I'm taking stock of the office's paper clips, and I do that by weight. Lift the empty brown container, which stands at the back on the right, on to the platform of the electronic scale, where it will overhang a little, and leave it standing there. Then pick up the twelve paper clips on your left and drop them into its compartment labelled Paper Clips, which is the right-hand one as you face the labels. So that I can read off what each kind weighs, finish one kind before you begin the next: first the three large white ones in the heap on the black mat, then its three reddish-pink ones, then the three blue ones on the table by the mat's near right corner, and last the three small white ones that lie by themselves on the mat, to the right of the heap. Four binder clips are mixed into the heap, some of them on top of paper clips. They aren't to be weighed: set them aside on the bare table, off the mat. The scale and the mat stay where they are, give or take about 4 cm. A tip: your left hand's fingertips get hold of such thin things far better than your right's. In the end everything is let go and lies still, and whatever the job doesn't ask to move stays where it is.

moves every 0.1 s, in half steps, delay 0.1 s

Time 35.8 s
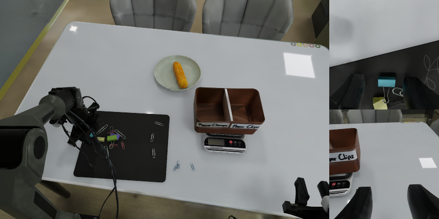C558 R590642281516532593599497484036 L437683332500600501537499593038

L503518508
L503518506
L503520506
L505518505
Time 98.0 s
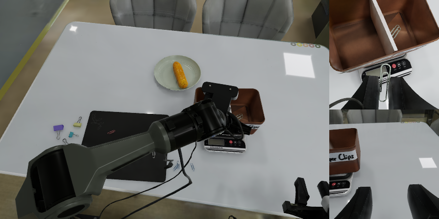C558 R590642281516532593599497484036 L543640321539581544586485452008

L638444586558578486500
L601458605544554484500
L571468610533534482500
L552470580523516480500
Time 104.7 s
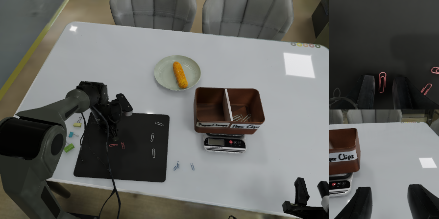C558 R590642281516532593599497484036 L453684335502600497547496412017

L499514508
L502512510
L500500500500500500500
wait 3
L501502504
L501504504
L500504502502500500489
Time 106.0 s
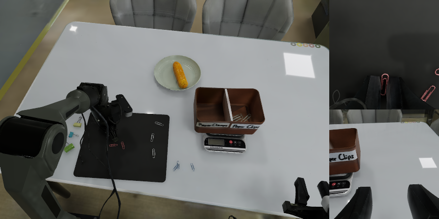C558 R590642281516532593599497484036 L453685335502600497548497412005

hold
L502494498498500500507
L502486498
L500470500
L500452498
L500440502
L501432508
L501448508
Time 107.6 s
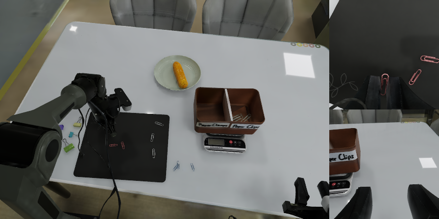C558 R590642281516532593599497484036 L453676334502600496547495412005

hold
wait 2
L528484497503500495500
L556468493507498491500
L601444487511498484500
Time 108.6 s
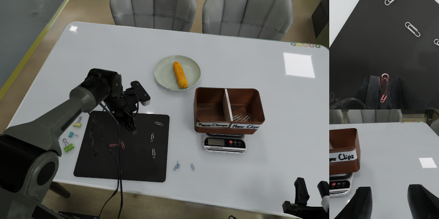C558 R590642281516532593599497484036 L474663332513599506549499413005

L666410474517494469500
L666410474517494469500
L668406473519494466500
L672418473518496464500
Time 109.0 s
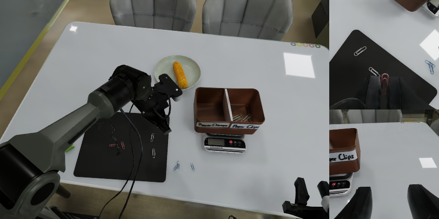C558 R590642281516532593599497484036 L497651329524596514550500414005

L676432476520496462500
L683454479524494459500
L692464482527494457500
L695464487528494453500
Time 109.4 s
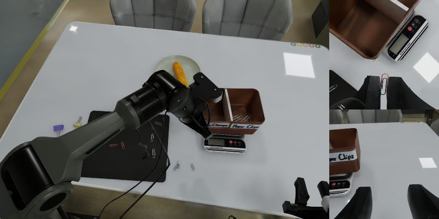C558 R590642281516532593599497484036 L527641322539589524553500415005

L696458493530496448500
L670450544530498450500
L645444591530498450500
L602452621527498459500
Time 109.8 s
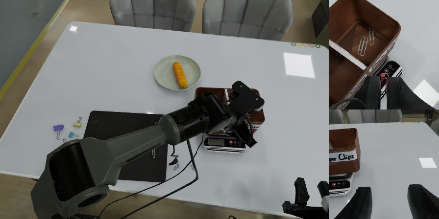C558 R590642281516532593599497484036 L551642321551579533555500416005

L571458628525498467500
L547460597520502474500
L538456569518504477500
L530444535516504477514
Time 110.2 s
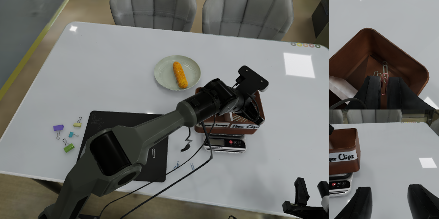C558 R590642281516532593599497484036 L563646340556573539557500418005

L525434518516502477511
L524428510516502477505
L524426508516502477500
L524426508516502477500
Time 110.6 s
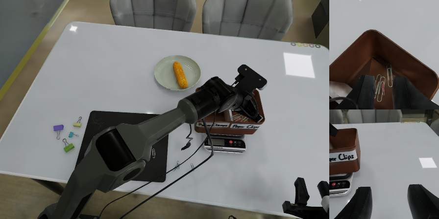C558 R590642281516532593599497484036 L563648343557573539557500418016

L524426508516502477500
L508432499515502479530
L490444488511502484530
L488464488509502490517
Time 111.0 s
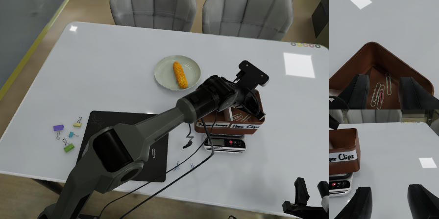C558 R590642281516532593599497484036 L564642343561567542557500418036

L495484495505502493500
L502492500503500495500
L504494501
L504492501
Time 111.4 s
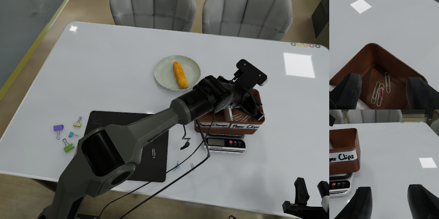C558 R590642281516532593599497484036 L563640342562566542556500417045

L504492501
L504494501
L502494502
hold
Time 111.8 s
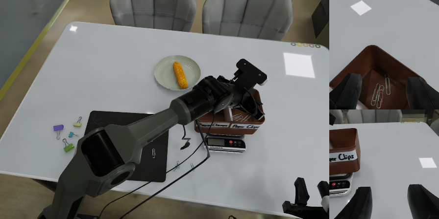C558 R590642281516532593599497484036 L563639342563565543556500417045

hold
hold
hold
hold
L470504493490490502477
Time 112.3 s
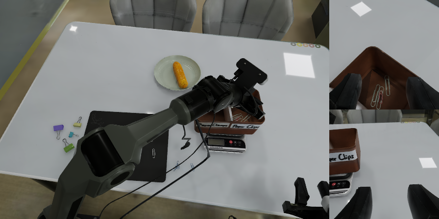C558 R590642281516532593599497484036 L563639342563564543556500417045

L441506488483478505477
L395510481467458510488
L362514477456444514500
L339520473448436519500
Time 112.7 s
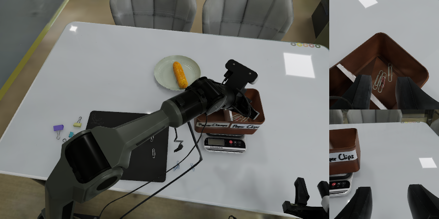C558 R590642281516532593599497484036 L553638339557569545567492427023

L331528474447432521500
L329544474447434523500
L329560472447436523500
L335586473451444523500
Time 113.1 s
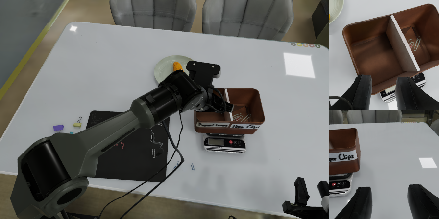C558 R590642281516532593599497484036 L528637334537583542589481459023

L343606470453448522500
L350620467453454520500
L356626464453456520500
L358626463453458520500
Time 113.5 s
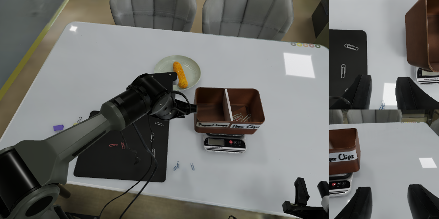C558 R590642281516532593599497484036 L504648330521592532598482489023

L360626463454458518500
L359626461454458518500
L361626457452458518500
L381622457456464516500
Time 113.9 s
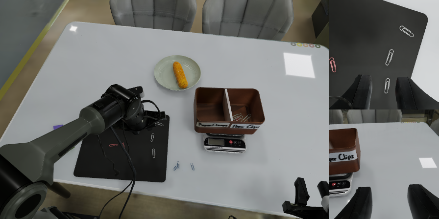C558 R590642281516532593599497484036 L482663326510598520598487516023

L402618458458472513500
L434606460466484512500
L461592462469492511500
L478570463473498509500
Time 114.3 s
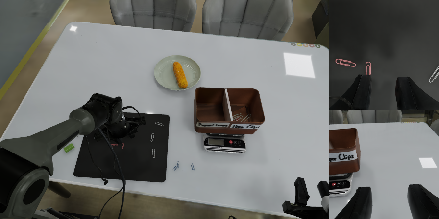C558 R590642281516532593599497484036 L469675325506599512594490532023

L481552463473498509500
L483544460473500509500
L481542459473500511500
L481542459473500511500
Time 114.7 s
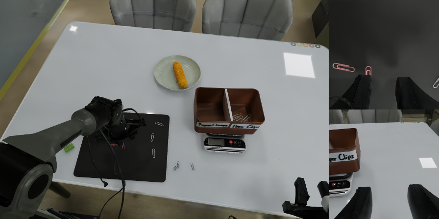C558 R590642281516532593599497484036 L469678325506599513594490532023

L481542459473498509500
L483534462475498508500
L487520472483500507500
L493510481489500504500
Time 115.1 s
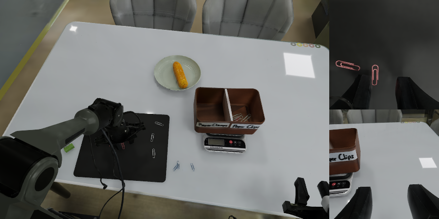C558 R590642281516532593599497484036 L467682322504600505594495533023

L496504490494500501500
L497502494
hold
hold
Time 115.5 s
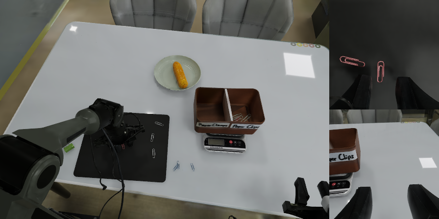C558 R590642281516532593599497484036 L467682321503600502594497533023

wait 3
L500504500500496500493
L500508502502494500493
L500510502502494500500
L503512506502494500500
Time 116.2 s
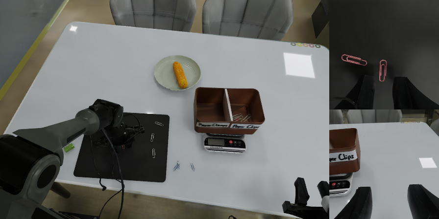C558 R590642281516532593599497484036 L466683320502600501594497533017

L503514508
L503514508
L503514508
L505514507
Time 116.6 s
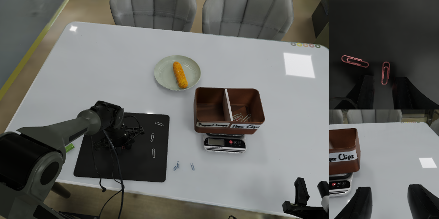C558 R590642281516532593599497484036 L466685319502600500594498535017

L505514507
L500500500500500500500
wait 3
L502504502
L502504502
L502504502502500500489
L502504502502500500489
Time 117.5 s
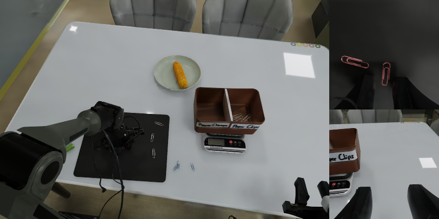C558 R590642281516532593599497484036 L466685319502600500594498535013

L502504502
L500504502
L500504502
L500504502
L500496500
L498488500
L498470500
L500454502
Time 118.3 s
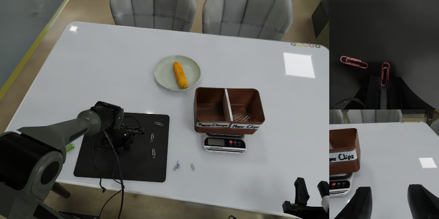C558 R590642281516532593599497484036 L466685319502600500594498535005

L500440502
L501436506
L501452508
L501468506
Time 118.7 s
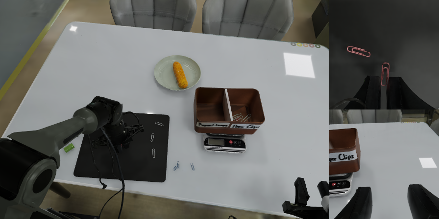C558 R590642281516532593599497484036 L466679319502600499594498535005

L499480506
L499482508
L499484508
L499484508
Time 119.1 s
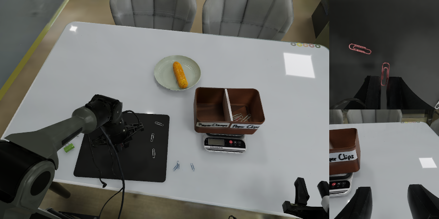C558 R590642281516532593599497484036 L466678319502600499594499535005

L499486506
L501492504
L500496502
hold
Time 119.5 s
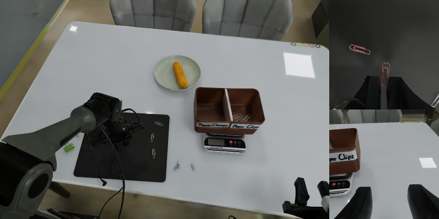C558 R590642281516532593599497484036 L467676320502600500594498535005

hold
hold
L529486503508510497495
L560470504513520496495
L608448504525534492500
